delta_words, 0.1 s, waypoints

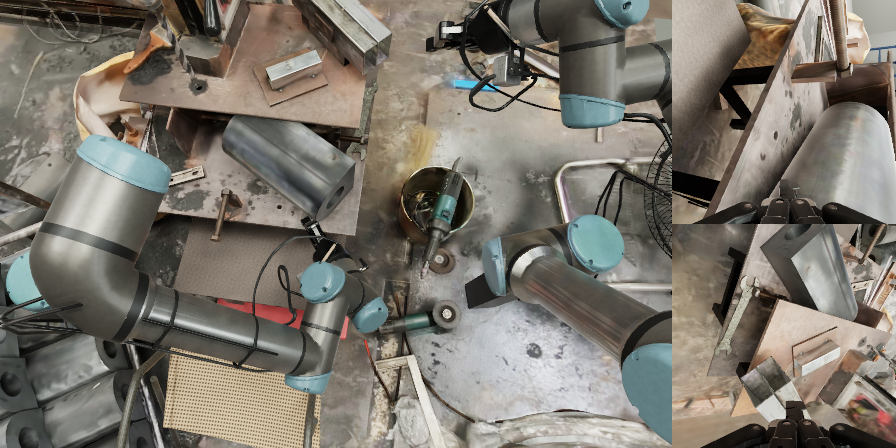R 167 623 537, -57 72 39, -82 -50 -28, 0. L -80 976 319, -45 44 78, -22 -90 38, 0. Camera 1035, -1 95 31, 100 1 0

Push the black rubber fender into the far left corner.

R right 0 tipright 1 close 1 L right 9 up 2 away 6 tipaway 1 ccw 1
